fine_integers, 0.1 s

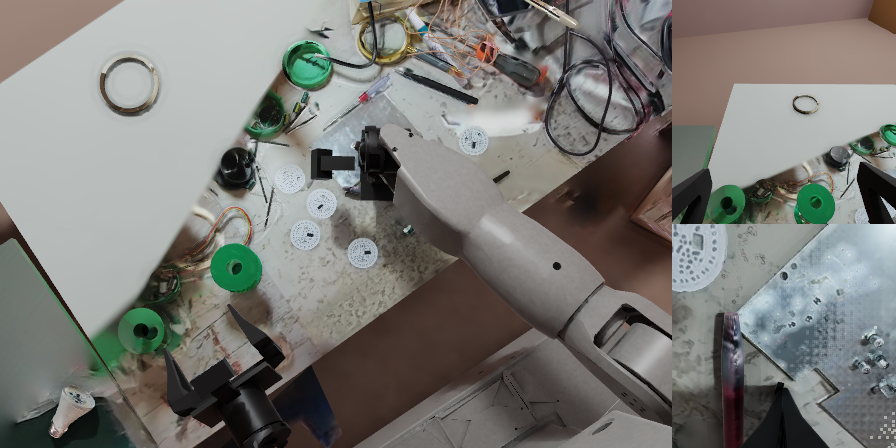R 525 -74 14, 1 0 -100, 82 -57 0, 0. L 449 248 316, 94 1 -35, 2 -100 3, 90. Camera 375 115 1485, 8 -6 -99, -55 -84 1
52480,-7386,1357,27790,14631,138,0,44852,24833,31643,25673,489,17882,8961

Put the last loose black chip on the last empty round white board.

52234,-7905,2087,27827,14654,-20,87,44852,24847,31651,25677,495,17887,8940
